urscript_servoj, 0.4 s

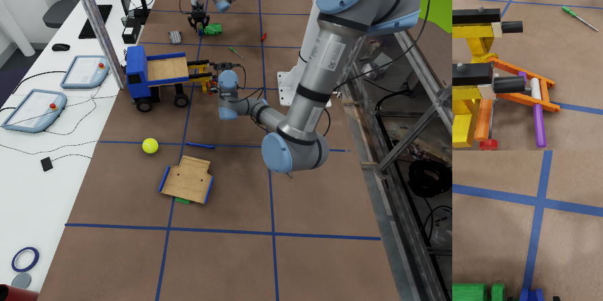R joints 60 -69 75 -71 128 -60, 608 -514 33, 0 0 -100, 99 16 0, 43. L joints -32 -115 -86 -155 -116 -5, 431 103 78, 10 -63 -77, -99 -17 0, 33. Camera 379 1118 998, 2 -57 -82, -100 -3 0
servoj([1.0486, -1.2058, 1.3067, -1.2424, 2.2300, -1.0503]) # right
rq_move(130) # right
servoj([-0.5640, -2.0007, -1.4972, -2.7056, -2.0207, -0.0889]) # left
rq_move(160) # left

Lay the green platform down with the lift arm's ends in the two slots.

servoj([1.0487, -1.2020, 1.3039, -1.2524, 2.2348, -1.0575]) # right
rq_move(255) # right
rq_move(159) # left
